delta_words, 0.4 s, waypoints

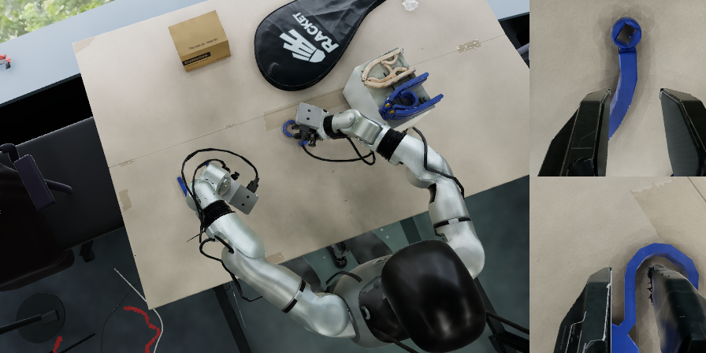R 80 894 280, -72 69 7, 15 5 99, 18. L -98 894 121, 2 100 -3, -52 -2 -85, 24. Camera 942, 0 98 18, 100 0 0

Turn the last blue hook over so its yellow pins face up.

R down 35 tipaway 0 L right 2 down 36 away 2 tipaway 0 open 1
